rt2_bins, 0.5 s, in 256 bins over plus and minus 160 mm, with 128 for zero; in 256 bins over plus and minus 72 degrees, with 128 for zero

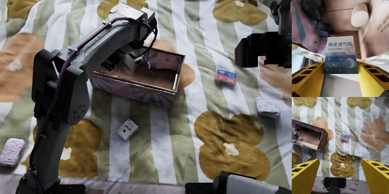R 281 -294 345, 48 -1 -88, 2 -100 2, 93. L 436 108 152, 32 57 -76, -93 36 -13, 65. Camera -6 -9 704, 45 -4 -89, -1 -100 3

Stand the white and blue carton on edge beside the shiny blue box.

0 128 128 128 128 128 128 0 133 128 108 129 136 127 84
